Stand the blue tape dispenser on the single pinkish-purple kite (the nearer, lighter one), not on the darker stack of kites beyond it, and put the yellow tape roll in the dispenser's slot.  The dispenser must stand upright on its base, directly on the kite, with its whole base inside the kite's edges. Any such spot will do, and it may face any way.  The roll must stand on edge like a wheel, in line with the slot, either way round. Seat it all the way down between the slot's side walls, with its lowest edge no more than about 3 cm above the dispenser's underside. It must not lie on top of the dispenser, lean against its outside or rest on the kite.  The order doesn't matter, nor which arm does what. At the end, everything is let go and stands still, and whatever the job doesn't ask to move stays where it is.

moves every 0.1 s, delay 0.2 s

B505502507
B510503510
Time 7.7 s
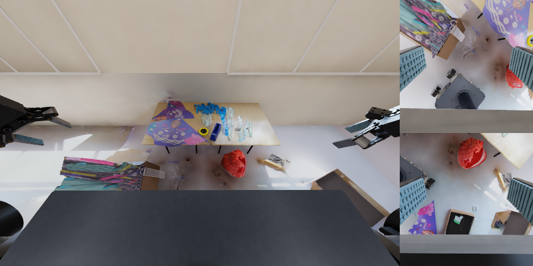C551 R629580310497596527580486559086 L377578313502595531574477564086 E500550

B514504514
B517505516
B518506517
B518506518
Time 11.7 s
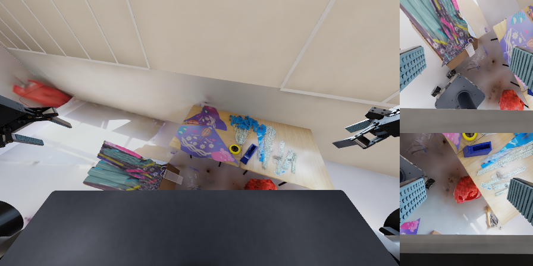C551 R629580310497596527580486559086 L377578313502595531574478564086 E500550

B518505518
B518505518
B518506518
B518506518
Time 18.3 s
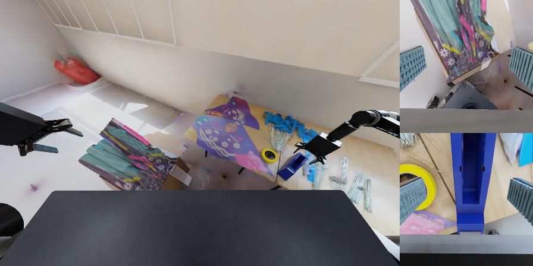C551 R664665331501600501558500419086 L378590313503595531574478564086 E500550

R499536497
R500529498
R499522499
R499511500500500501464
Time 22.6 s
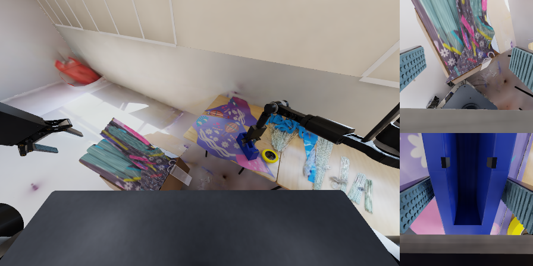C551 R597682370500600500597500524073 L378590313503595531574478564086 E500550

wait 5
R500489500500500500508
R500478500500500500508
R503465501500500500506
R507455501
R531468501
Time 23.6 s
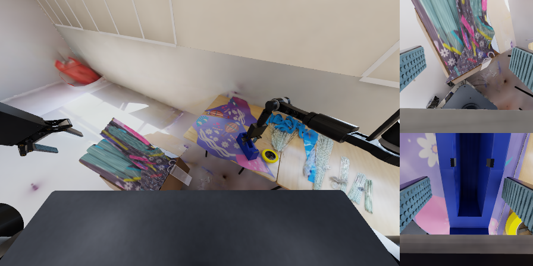C551 R596675370500600500597500525078 L378590313503595531574478564086 E500550

R554485500
R564498498
R563506498
R550518499500502499492
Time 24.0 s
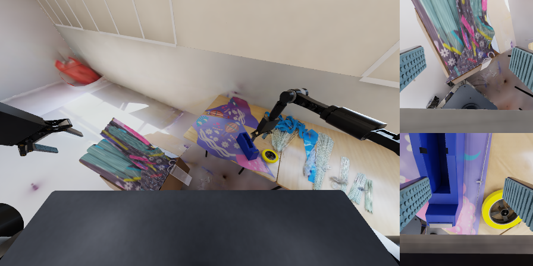C551 R611664370500600500597500525078 L378590313503595531574478564086 E500550

R536528499500502499492
R521526499500500500493
R511520499
R504510499
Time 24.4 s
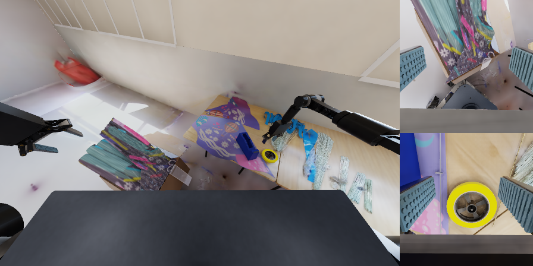C551 R631672370501600501597499523069 L378590313503595531574478564086 E500550

R500503499
hold
hold
R501511499
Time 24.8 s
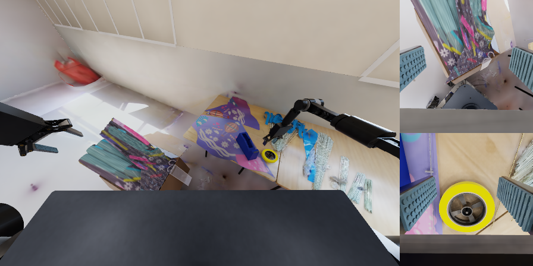C551 R633676369501600500597499523068 L378590313503595531574478564086 E500550

R502522497
R502530496
R501534497500501500500
R500530496
R500525495
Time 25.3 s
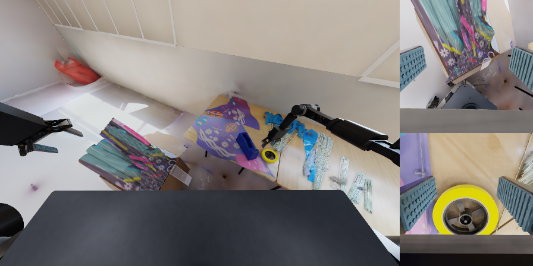C551 R634685369501600501597499523068 L378590313503595531574478564086 E500550

R502514490
R503504485
R506501479
R508500474
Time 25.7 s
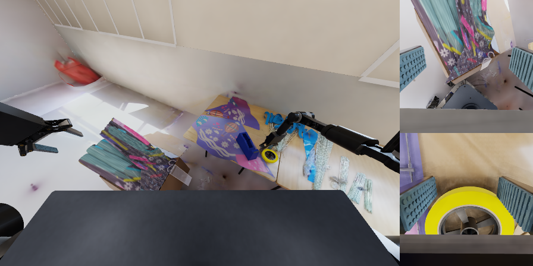C551 R634694365500600501597500523068 L378590313503595531574478564086 E500550

R509500468
R510500464
R511501463
R511501463
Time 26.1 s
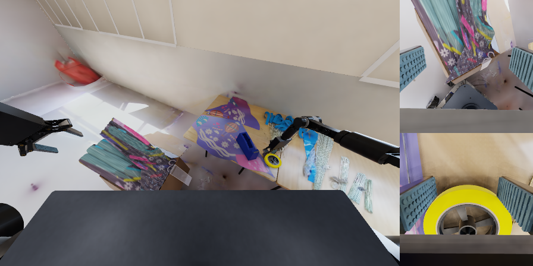C551 R636693354500600501597500523068 L378590313503595531574478564086 E500550

R511500463
R511500463
R511500464
R511500463
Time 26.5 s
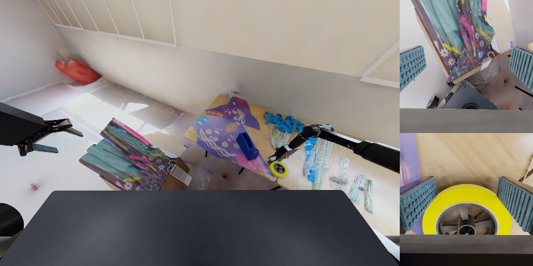C551 R640693338500600501597500523068 L378590313503595531574478564086 E500550

R510500464
R510501464
R508501472
R507500478
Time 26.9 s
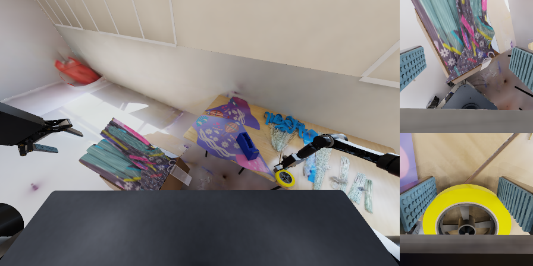C551 R644693323500600501597500523068 L378590313503595531574478564086 E500550

R505500483
R504500486
R502500493
R501501498
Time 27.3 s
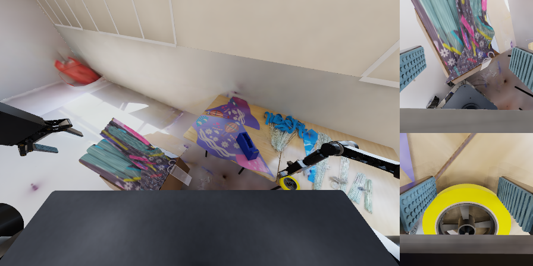C551 R646693314500600501597499523068 L378590313503595531574478564086 E500550

hold
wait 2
R500489501
R499477502499499500500
R497472499497489495488
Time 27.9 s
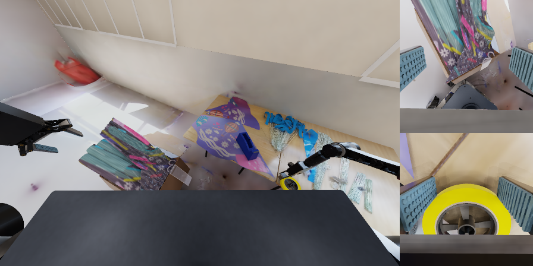C551 R647692312500600501597500523068 L378590313503595531574478564086 E500550

R495471495495480490488
R494478490493476487491
R492485485491474484500
R492489481491479481500
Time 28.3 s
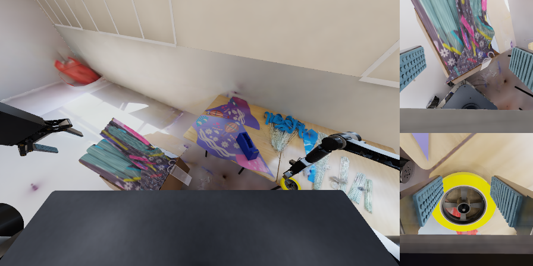C551 R646681310511599495590492542054 L378590313503595531574478564086 E500550

R492492479492484479500
R493496479494488479500
R493498480498492479500
R492502481502495479500
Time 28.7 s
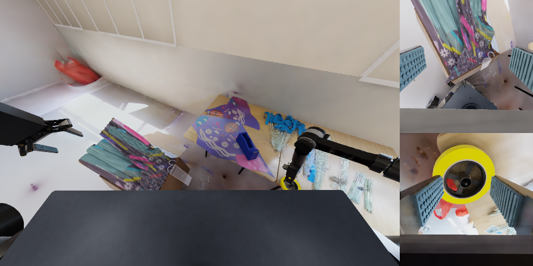C551 R643677302542590490570475567054 L378590313503595531574478564086 E500550

R491505483505496480500
R489509485509496483500
R488512486512496485500
R489515486514496487500
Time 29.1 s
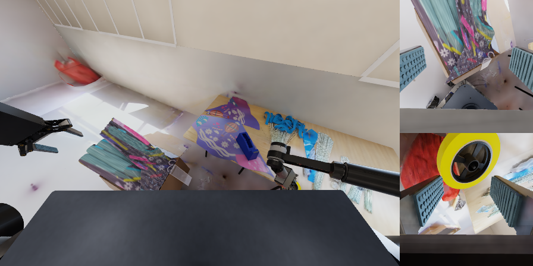C551 R640677294568573498555452568054 L378590313503595531574478564086 E500550

R490517487515496488500
R494518486516494488500
R496517486518493489500
R500514486518491490500
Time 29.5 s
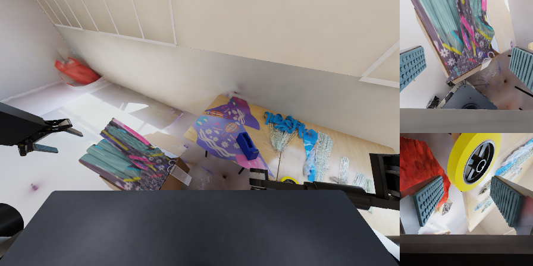C551 R636683289581556517539427556054 L378590313503595531574478564086 E500550

R502512487518489489500
R503509488518485489500
R502507489517482490500
R501505490517479492500
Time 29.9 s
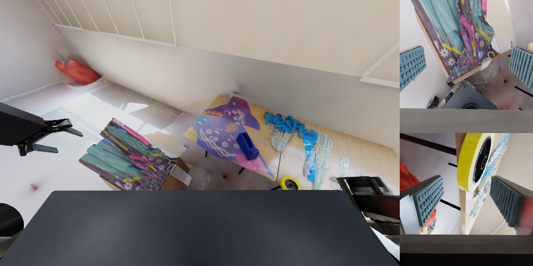C551 R637688285584533543518408536054 L378590313503595531574478564086 E500550

R500504491517476493500
R499505492514478497500
R498506493512480500500
R499506495508485501500
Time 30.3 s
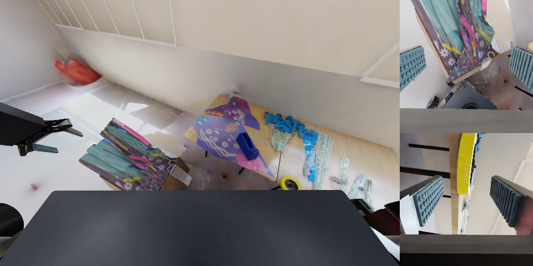C551 R638690281568509573500401512054 L378590313503595531574478564086 E500550

R500505496505490501500
R500502498503495501500
hold
hold
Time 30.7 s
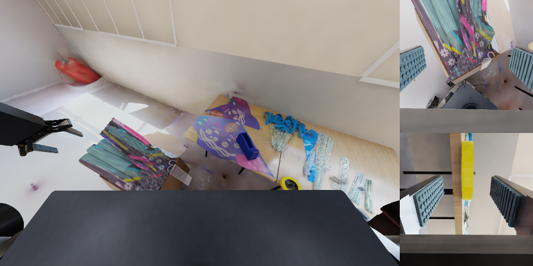C551 R638692280552500585500400500054 L378590313503595531574478564086 E500550

hold
hold
R505500509500500500492
R510500518500500501492
R513500522500500500494
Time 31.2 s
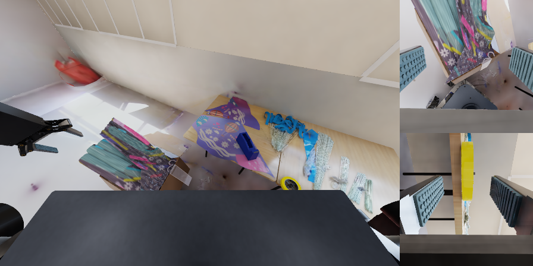C551 R638692280551501586501400500054 L378590313503595531574478564086 E500550

R514499524
R512499521
R511499517
R506500509500500500463
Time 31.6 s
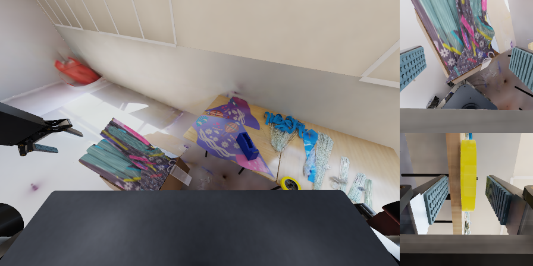C551 R643692289551501586501400501044 L378590313503595531574478564086 E500550

R502500503500500500463
R500500501500500500474
R500500500500500500491
R500500500500500500490
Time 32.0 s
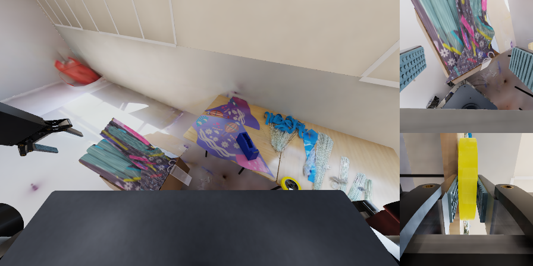C551 R645692292551501586501400500018 L378590313503595531574478564086 E500550

R500500500500500500489
R500500500500500500489
hold
hold
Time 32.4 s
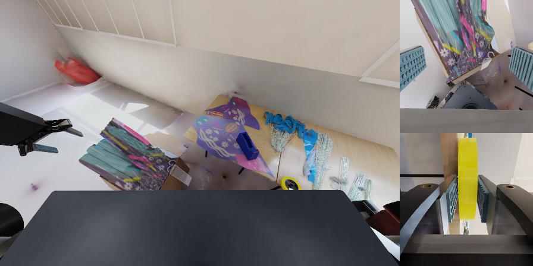C551 R645692293551501586501400500019 L378590313503595531574478564086 E500550

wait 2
R500490501501501501490
R500478501
R497468511501507501490
R493462520502513503490
R490466529501517507490
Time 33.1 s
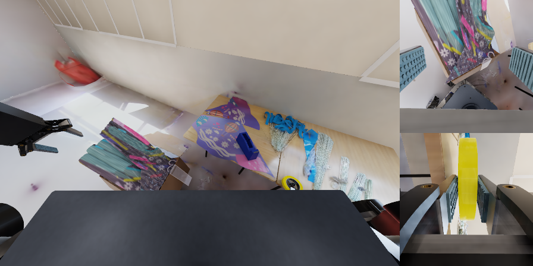C551 R645686293554501584502400500019 L378590313503595531574478564086 E500550

R489471533499520509490
R487474536497518511490
R486477537495515512490
R484478537494512513490
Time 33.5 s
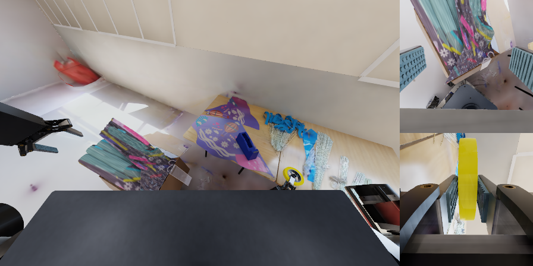C551 R640672305573509567512401500019 L378590313503595531574478564086 E500550

R482478539494509514490
R481478539493505514490
R480476541493503513490
R481474540494501513490
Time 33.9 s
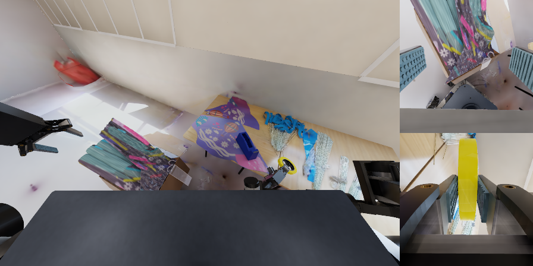C551 R633663321579531553532406507019 L378590313503595531574478564086 E500550

R482473540495500513490
R483474539495499513490
R483475538496499514490
R484477536496499515490
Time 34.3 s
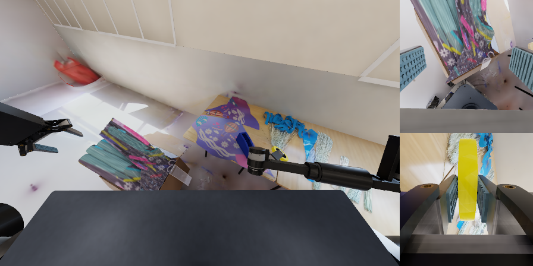C551 R625653338572551547550415516019 L378590313503595531574478564086 E500550

R484479535495499515490
R483482533495500517490
R481484532496500519490
R479489530495500521490
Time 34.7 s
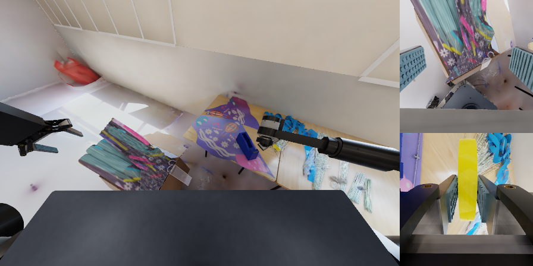C551 R617644352557570543567430524019 L378590313503595531574478564086 E500550

R477492529495501523490
R474497527494503526490
R472502525493504528490
R475506520495505525490
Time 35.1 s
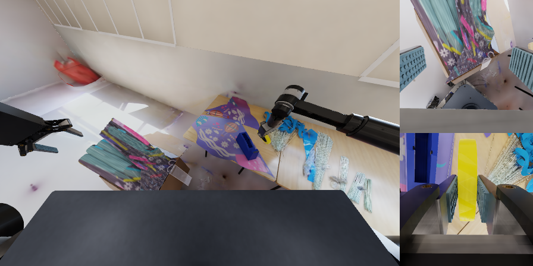C551 R607641365530588536586458529019 L378590313503595531574478564086 E500550

R479509515495505522490
R486508509496503516490
R491506506497503510490
R495504502498502505490
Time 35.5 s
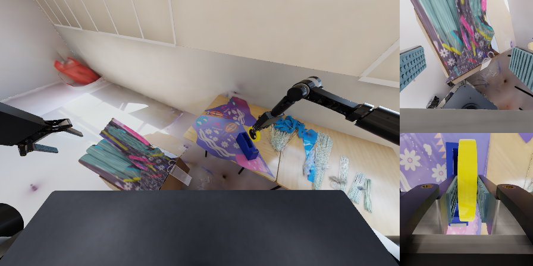C551 R597643373500596528597493525019 L378590313503595531574478564086 E500550

R499501501
hold
hold
hold
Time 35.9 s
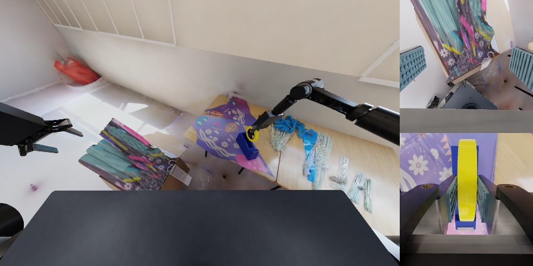C551 R596644374494596526597500523019 L378590313503595531574478564086 E500550

R497505502500499500490
R495510504500498500490
R496514503
R498515501
R499518500
R500520500
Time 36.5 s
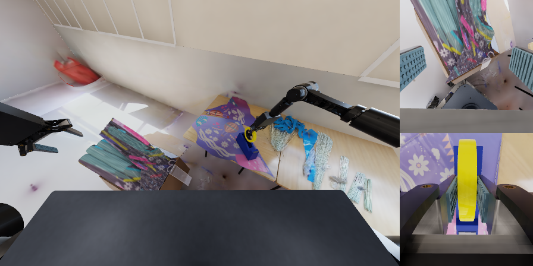C551 R594648375493596525597500525019 L378590313503595531574478564086 E500550

R500527500
R500533500
R500530499
R500524499
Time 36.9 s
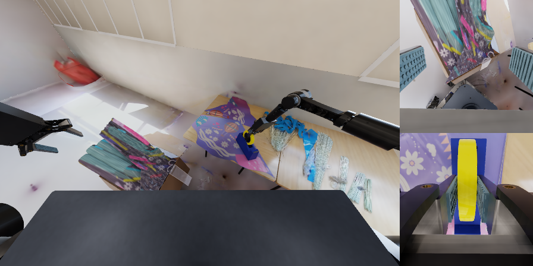C551 R594658375493596526597500525019 L378590313503595531574478564086 E500550

R500518500
R499514499
R500508500
R500502500
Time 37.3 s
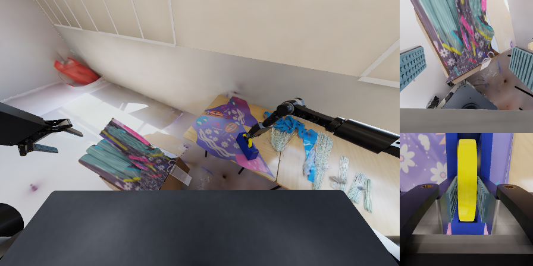C551 R594668375493596525597500525019 L378590313503595531574478564086 E500550

hold
hold
hold
R500501500500500499514
R500501500500500500514
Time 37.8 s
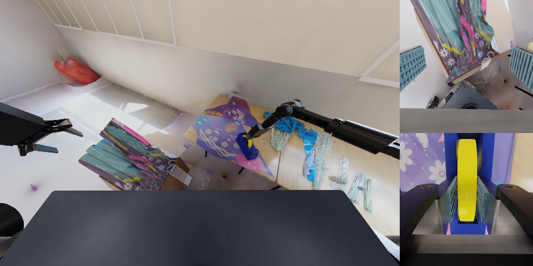C551 R594670375493597525597501525019 L378590313503595531574478564086 E500550

R500500500500500500512
R500500500500500500505
hold
hold
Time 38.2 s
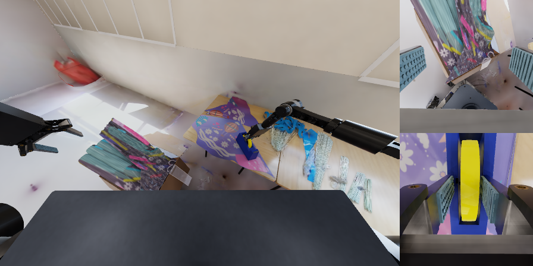C551 R594669375493597525597500525031 L378590313503595531574478564086 E500550

hold
R500490499500500500519
R501480499500500500519
R501467500500500500514
R500457499500500500505
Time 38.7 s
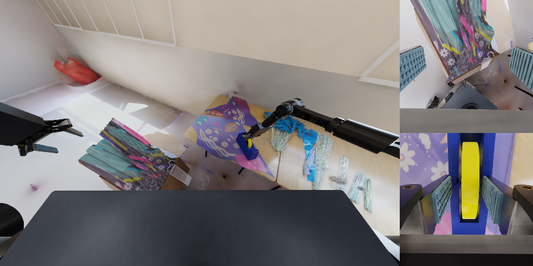C551 R594667375493597525597500525041 L378590313503595531574478564086 E500550

R500457499
R501460499
R501469499
R500479500
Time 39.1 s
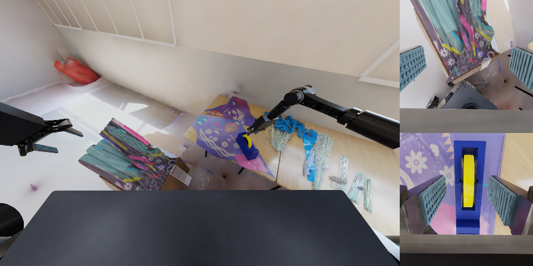C551 R594650374493597525597500525048 L378590313503595531574478564086 E500550

R500490500
hold
hold
hold
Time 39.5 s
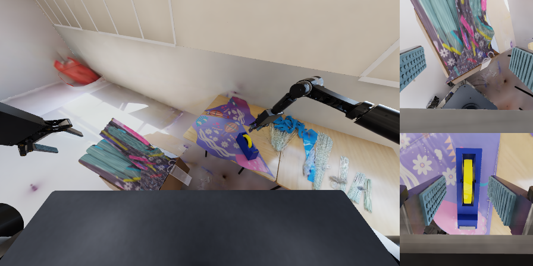C551 R594642374493596525597500525048 L378590313503595531574478564086 E500550

hold
hold
hold
hold
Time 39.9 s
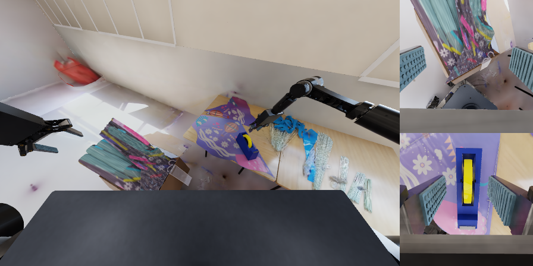C551 R594642374493597525597500525048 L378590313503595531574478564086 E500550

hold
hold
hold
hold
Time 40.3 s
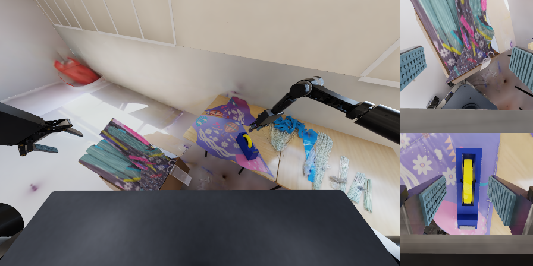C551 R594642374493597525597500525048 L378590313503595531574478564086 E500550

hold
hold
hold
hold
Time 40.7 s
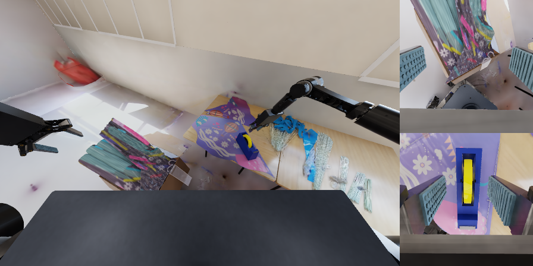C551 R594642374493597525597500525048 L378590313503595531574478564086 E500550

done
